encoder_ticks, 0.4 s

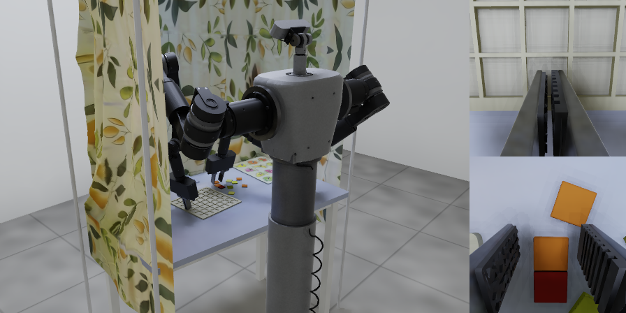R joints 136 -104 -110 -64 -1 96 25, 551 -74 29, 29 0 -96, -1 -100 -1, 38. L joints -28 100 77 -104 146 11 103, 423 181 21, 3 -24 -97, -99 -10 0, 3. Camera -1028 1153 875, 72 -61 -34, -65 -76 0
3600,868,792,1325,2034,3137,2333,38,1732,3181,2923,868,3711,2169,3217,3

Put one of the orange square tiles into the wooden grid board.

3599,870,789,1331,2036,3130,2335,33,1732,3181,2923,868,3711,2169,3217,1
